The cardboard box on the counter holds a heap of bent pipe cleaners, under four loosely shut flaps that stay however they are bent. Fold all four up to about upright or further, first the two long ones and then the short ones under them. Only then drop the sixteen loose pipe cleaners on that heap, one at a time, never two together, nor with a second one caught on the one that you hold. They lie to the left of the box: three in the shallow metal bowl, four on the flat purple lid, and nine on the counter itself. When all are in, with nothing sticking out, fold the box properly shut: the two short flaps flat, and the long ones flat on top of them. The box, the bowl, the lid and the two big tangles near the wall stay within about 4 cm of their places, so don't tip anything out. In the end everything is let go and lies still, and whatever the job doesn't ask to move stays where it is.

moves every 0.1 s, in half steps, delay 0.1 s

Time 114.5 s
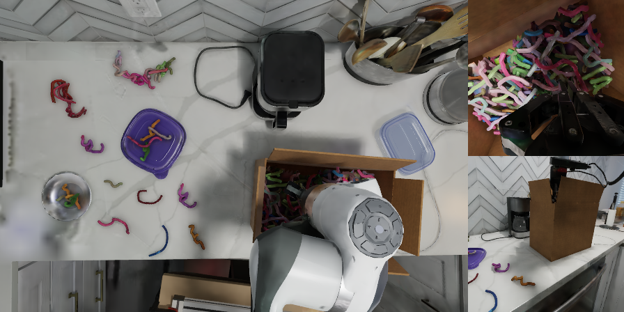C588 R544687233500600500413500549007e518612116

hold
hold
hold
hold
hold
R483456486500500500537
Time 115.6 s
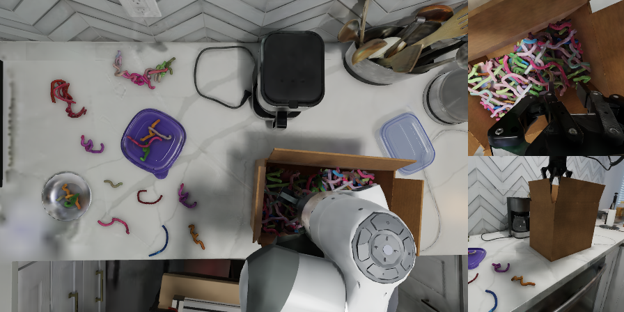C588 R537670230500600500411500546041e516612112

R416402429499480499500
R422428434499480499500
R426448438499482499500
R446468452499486499500
R443486452499488499500
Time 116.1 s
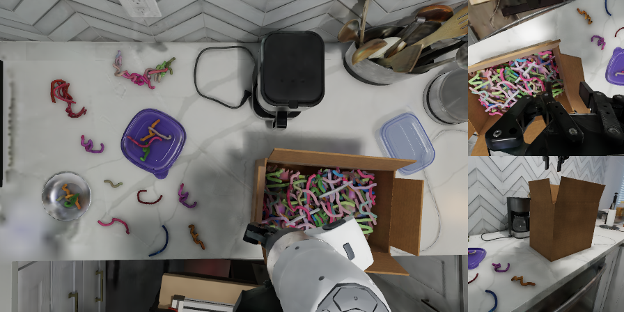C588 R522652219500600501406500534044e514613103

R437498450499488499500
R425508443499486499500
R439512448499488499500
R442530448499490499500
R444546448500490500500
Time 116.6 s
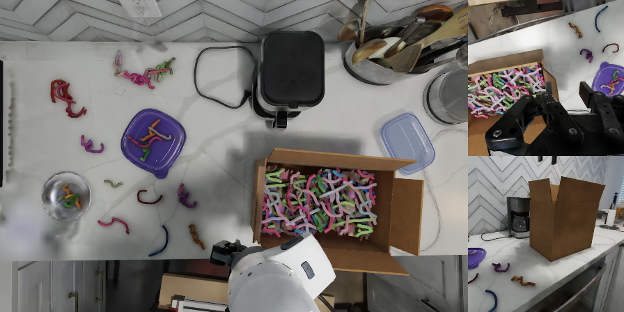C588 R510650213500600500403500525044e513614098

R439562448500488500500
R452556458501490499500
R454566464504490499500
R457574469504490499500
R454586469506488500500
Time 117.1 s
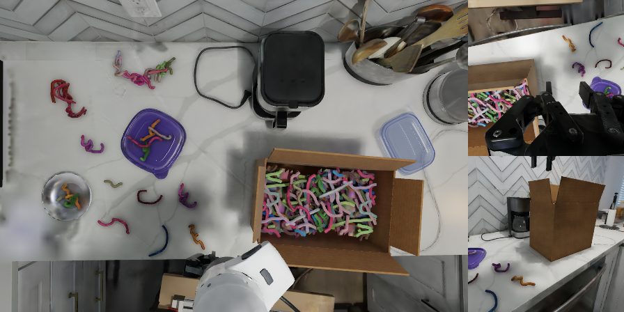C588 R499659207500600498402500518044e512615092

R464574473504490499500
R470578473504488499500
R473582476506488500500
R469592478506486500500
R476578479506488500500
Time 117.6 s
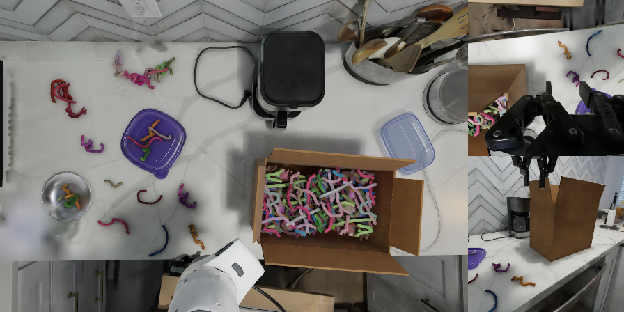C588 R492670204500600498401500511044e512616088

R477582478506488500500
R479586479506488500500
R477594480506486500500
R481580482504488499500
R483582483504488499500
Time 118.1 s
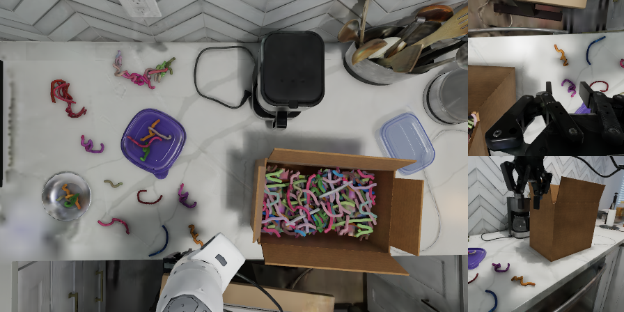C588 R486687202500600498400500502044e512616086

R484586485506486500500
R483596486506486500500
R486584486504488501500
R487586487503488500500
R486590489503486500500
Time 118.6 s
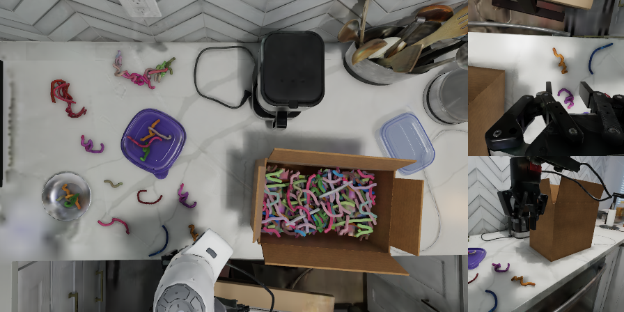C588 R483701201500600499400500494044e513616086

R484600490503484500500
R486584492503488500500
R487588490503488500500
R489590492503488500500
R489596492503488500500
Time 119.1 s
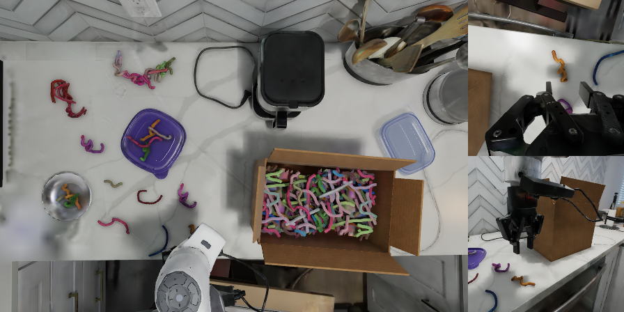C588 R481715200500600499401500487044e513615090

R490584490503490500500
R493576490501494501500
R494566492
R494560492
R494552492
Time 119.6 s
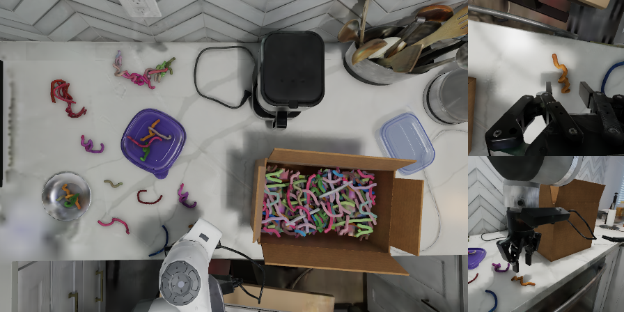C588 R479730200500600499402500482044e512614097

R496544490
R496538490
R497532492
R497530492
R497528492
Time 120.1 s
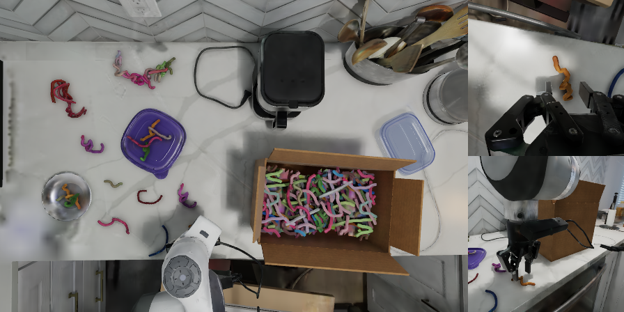C588 R479736200500600498402500482044e511613102

R499528490
R499524490
R499518490
R499514490
R499510490
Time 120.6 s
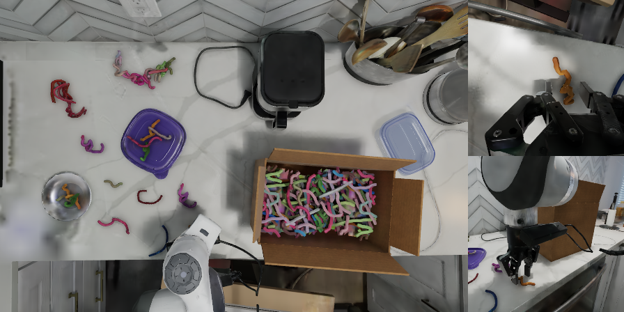C588 R479739200500600498402499481044e511613104

R500508489
R501508490
R501508490
R500506489
R500502492
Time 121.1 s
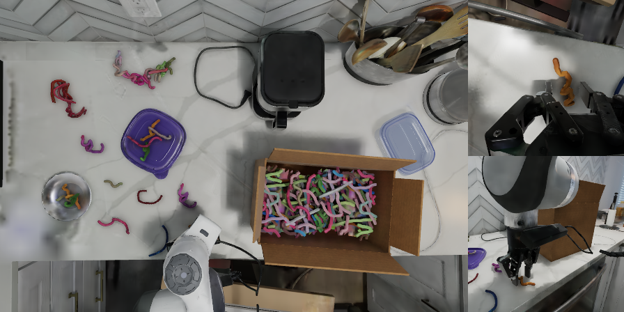C588 R479740200500600499402500481044e511613104

R500498494
R500496497
R501496499
hold
hold
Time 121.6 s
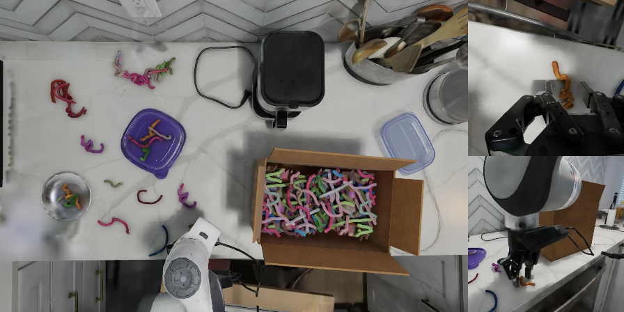C588 R479740199500600500402500481044e511613103

hold
hold
hold
R500500500500500500460
R500500500500500500460
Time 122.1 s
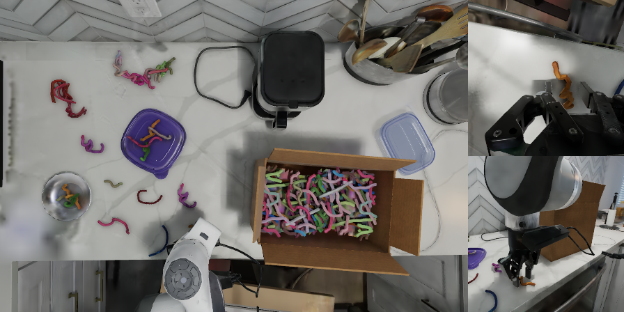C588 R479740199500600500402500481044e511613103

R500500500500500500460
R500500500500500500470
R500500500500500500479
R500500500500500500483
R500500500500500500484
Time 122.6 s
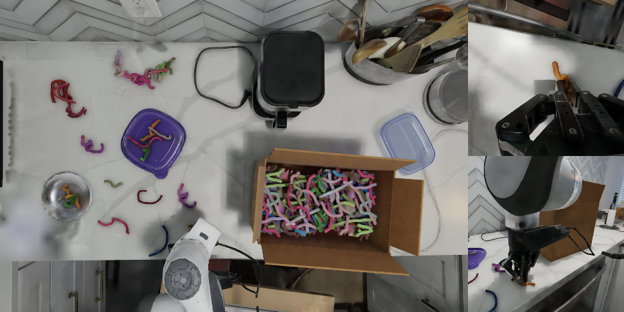C588 R479740199500600500402500481016e511613102

R501500501500500500485
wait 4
R503454503
R506406506
R510364507
R513336507
R518330507
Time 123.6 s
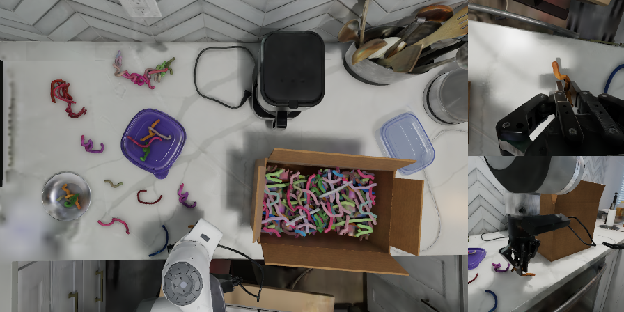C588 R479732200499600500402500483015e512614098

R527334507
R534340511497494497490
R540344514496494496490
R545346519496494496490
R550348524496494496490
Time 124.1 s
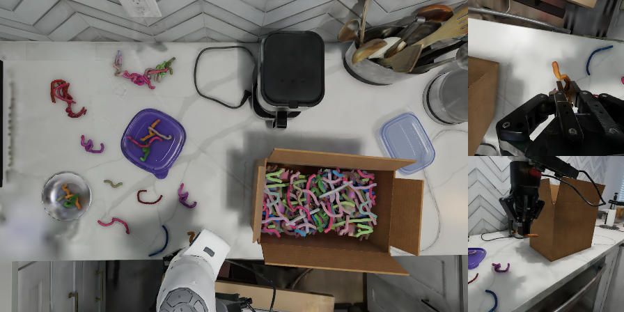C588 R483699202498600502401498484015e515616086

R558350529494494494490
R562350531494494494490
R570354538494494494490
R574358542494492494490
R587370549491492494490
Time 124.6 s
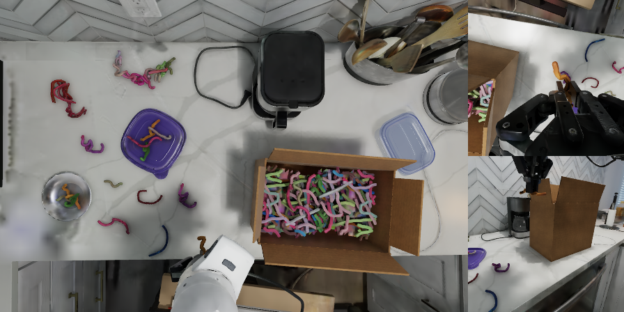C588 R492671205498600504401498484015e516616086

R597378556491494494490
R598406557491494494490
R598432557491494494490
R597450553491494494490
R571468539491494494490
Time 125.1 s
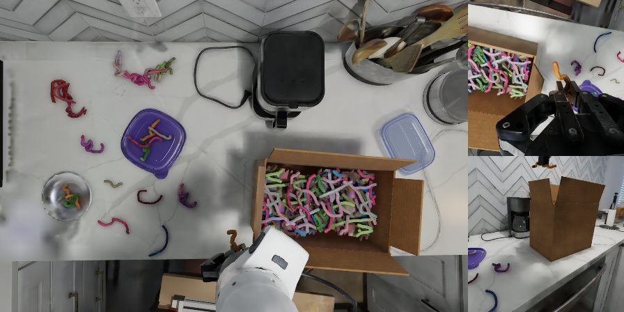C588 R507653213498600504401499484015e517614095

R574486536491494494490
R579500536493494496490
R592510537493494496490
R577508530493494496490
R575520532496494496490
